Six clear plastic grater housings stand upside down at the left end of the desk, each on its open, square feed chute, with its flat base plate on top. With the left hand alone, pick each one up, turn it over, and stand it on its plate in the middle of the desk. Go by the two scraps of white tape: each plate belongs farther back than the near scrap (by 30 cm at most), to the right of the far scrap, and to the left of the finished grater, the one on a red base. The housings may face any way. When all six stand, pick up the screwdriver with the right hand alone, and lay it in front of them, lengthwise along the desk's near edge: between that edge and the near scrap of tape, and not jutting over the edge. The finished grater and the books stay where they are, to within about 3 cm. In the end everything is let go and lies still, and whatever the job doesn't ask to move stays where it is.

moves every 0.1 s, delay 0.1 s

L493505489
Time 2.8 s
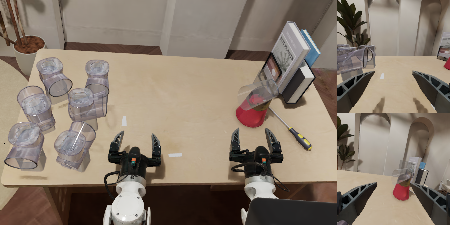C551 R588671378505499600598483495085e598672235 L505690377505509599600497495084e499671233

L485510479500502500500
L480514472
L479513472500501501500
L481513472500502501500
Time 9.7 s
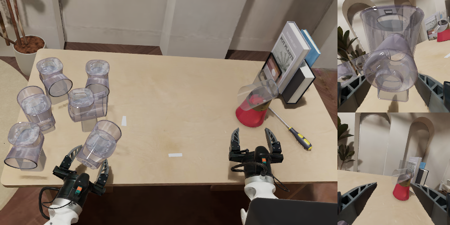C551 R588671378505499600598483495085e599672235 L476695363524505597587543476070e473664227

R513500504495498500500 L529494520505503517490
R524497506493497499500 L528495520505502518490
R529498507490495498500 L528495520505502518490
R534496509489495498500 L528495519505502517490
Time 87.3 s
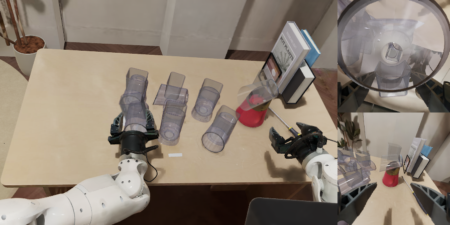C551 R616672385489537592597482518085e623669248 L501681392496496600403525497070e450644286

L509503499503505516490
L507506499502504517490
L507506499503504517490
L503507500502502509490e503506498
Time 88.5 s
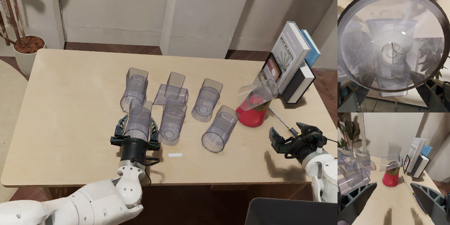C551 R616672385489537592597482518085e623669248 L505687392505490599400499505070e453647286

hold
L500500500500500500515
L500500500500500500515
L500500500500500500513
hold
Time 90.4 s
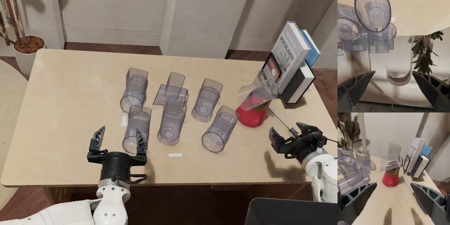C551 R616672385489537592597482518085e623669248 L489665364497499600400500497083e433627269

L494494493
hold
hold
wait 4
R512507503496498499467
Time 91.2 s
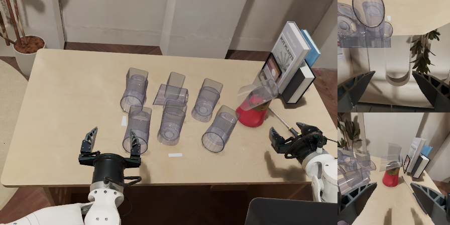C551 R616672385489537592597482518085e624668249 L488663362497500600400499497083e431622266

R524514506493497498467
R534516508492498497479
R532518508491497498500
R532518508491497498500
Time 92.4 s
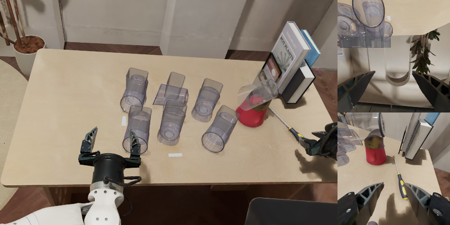C551 R646692391482565574591484537052e645654265 L488663362497500600400499497083e431622266

R514506504495499498500
R509505503495498498500
R509507502493497497500
R509503503495498498500
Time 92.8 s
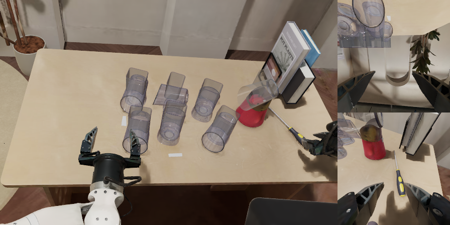C551 R651695392481572567590484542052e647650270 L488663362497500600400499497083e431622266

R507502502496498498500
R507504501495498498500
R508503502495498498500
R507503502495498498500
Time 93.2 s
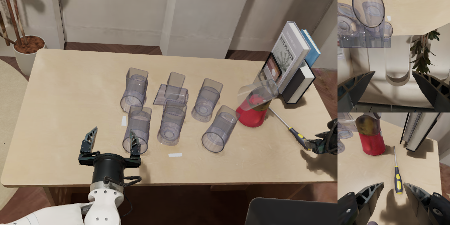C551 R653696392481577561588486545052e648646275 L488663362497500600400499497083e431622266

R507503502495498497500
R508503502495498497500
R506502502497499498500
R504500501
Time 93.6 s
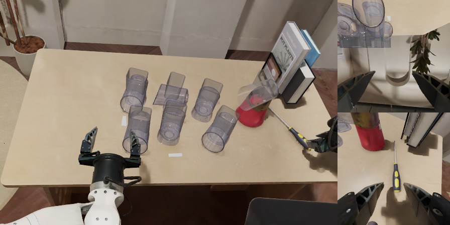C551 R656698393482581556586486548052e649643279 L488663362497500600400499497083e431622266

hold
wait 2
R499508507
R498516515
R494521519
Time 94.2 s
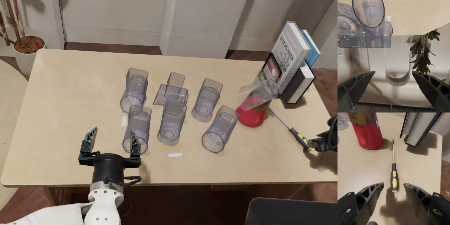C551 R656701395482581556586485549052e647643283 L488663362497500600400499497083e431622266

R495520519500499501500
R494519518
R494519518
R495515513
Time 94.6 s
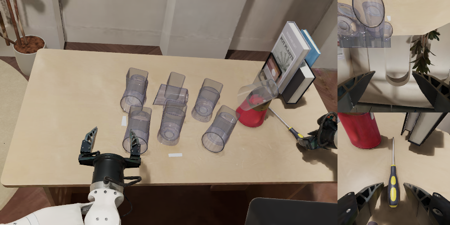C551 R654709403481581556586486550052e641641292 L488663362497500600400499497083e431622266

R496510507
R499504503500500500460
R499502501500500500460
R499500500500500500461
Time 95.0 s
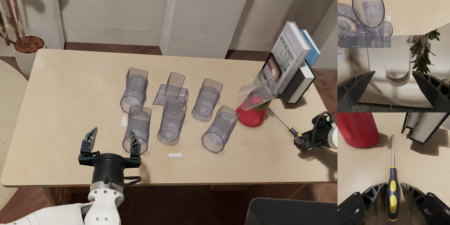C551 R654711404481581556586486550024e637640297 L488663362497500600400499497083e431622266

R499500500500500500477
R499500500500500500477
R500501500500500500477
R502490490
R505480479
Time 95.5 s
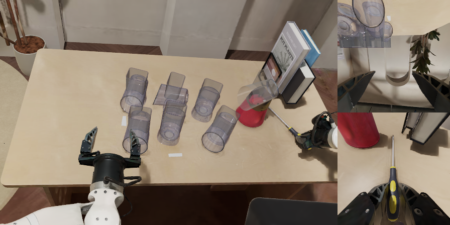C551 R653711403481581555586487549024e640641293 L488663362497500600400499497083e431622266

R509469470
R508465465
R509462462
R509462461
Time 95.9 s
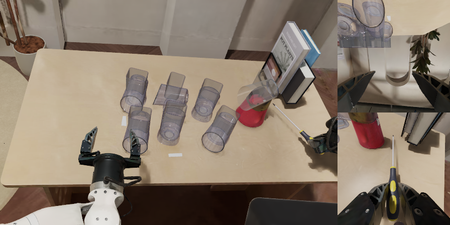C551 R657697389481581555586487549024e649643279 L488663362497500600400499497083e431622266

R505477477
R501493493
R498501499
hold
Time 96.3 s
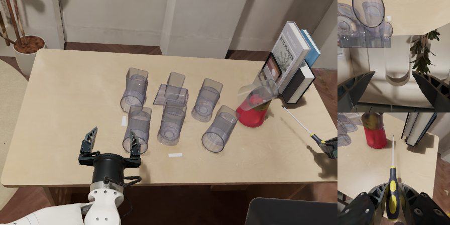C551 R658692384481581555586486550024e654641270 L488663362497500600400499497083e431622266

hold
R499499501
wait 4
R496500486500497500490
R493500472500494500490
R491501465499492499490
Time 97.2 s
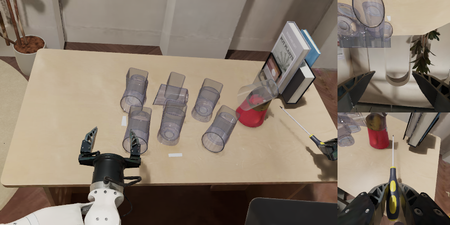C551 R656691379478581555584486553024e655641266 L488663362497500600400499497083e431622266

R488501465499492499490
R483500467500492499490
R481499469500492499490
R477498473500492500490
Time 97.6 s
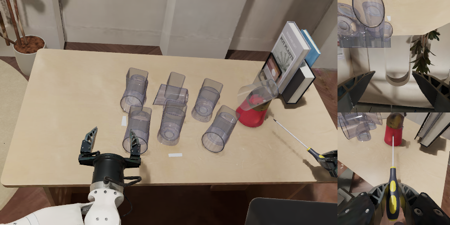C551 R648691366472581552577486562024e658639255 L488663362497500600400499497083e431622266

R475497475499492500490
R472497478499492499490
R470497481500492499490
R468497484500492500490
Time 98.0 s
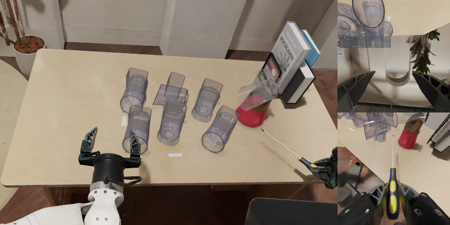C551 R637689358467581548569486571024e659638248 L488663362497500600400499497083e431622266

R468497485500492500490
R466498488500492500490
R465498490500492499490
R464499492500492499490
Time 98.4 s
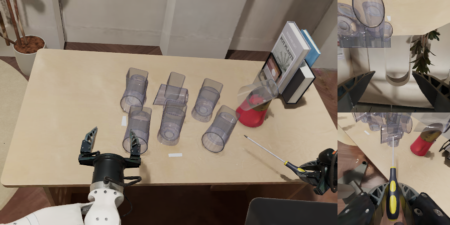C551 R623689353462581544561487578024e659638247 L488663362497500600400499497083e431622266

R464498494500492500490
R465499496500492500490
R464500497501492500490
R463501498501492500490
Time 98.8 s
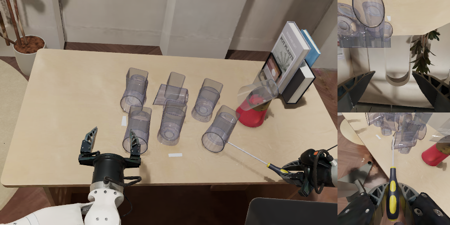C551 R609688352457581540552486584024e658639251 L488663362497500600400499497083e431622266

R463501499500492500490
R464501501500492500490
R464502502500492500490
R464504503500492500490
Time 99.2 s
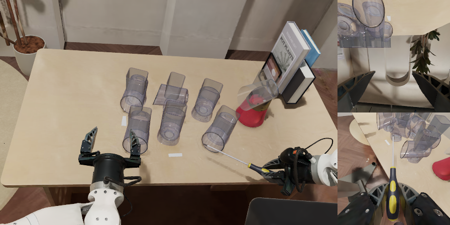C551 R594689352453581535542487590024e655643257 L488663362497500600400499497083e431622266

R464505504501492500490
R465507505501492500490
R465508505500492500490
R466509507500492500490
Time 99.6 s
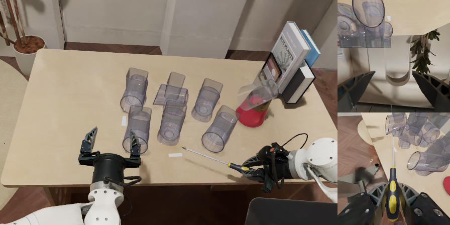C551 R580692354449581529532486594024e650647266 L488663362497500600400499497083e431622266

R467510508500492500490
R468513508500492499490
R468514508500492499490
R470515509500492500490
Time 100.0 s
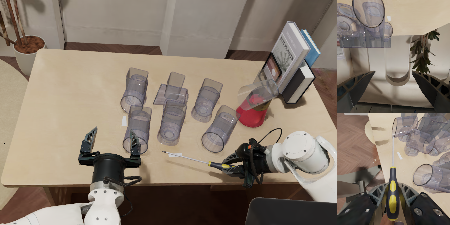C551 R567697357446581523521486597024e643651275 L488663362497500600400499497083e431622266

R472516509500493500490
R479514507500493500490
R485511505499492500490
R491509506500493499490
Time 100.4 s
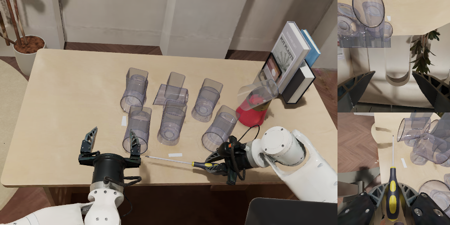C551 R557702360443581517510486599024e636653283 L488663362497500600400499497083e431622266

R491508505500493499490
R491508504500492500490
R492509505500493500490
R493509505500493499490
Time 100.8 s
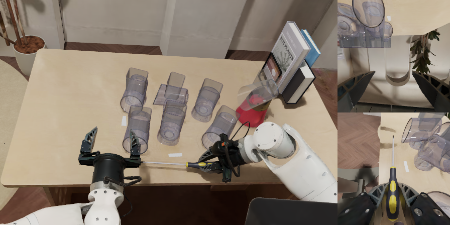C551 R553705362442581511499486599024e633653288 L488663362497500600400499497083e431622266

R493508503500493499490
R496505503500496499490
R500506502
R501508501
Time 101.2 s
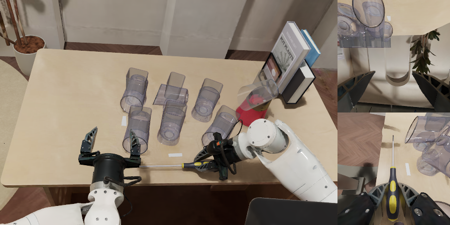C551 R551707363442581507492486599024e630652291 L488663362497500600400499497083e431622266

R501509500
R500510499
R501509500
R501509500
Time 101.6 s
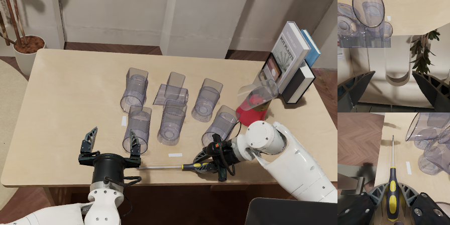C551 R551710363442581507492486599024e629653291 L488663362497500600400499497083e431622266

R501506500
R500503499
hold
hold
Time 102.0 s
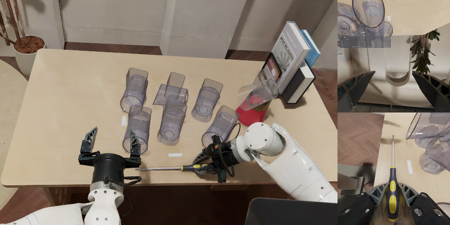C551 R552712363442581507492486599024e629653291 L488663362497500600400499497083e431622266

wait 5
R500500500500500500521
R500500500500500500521
R500500500500500500518
hold
hold
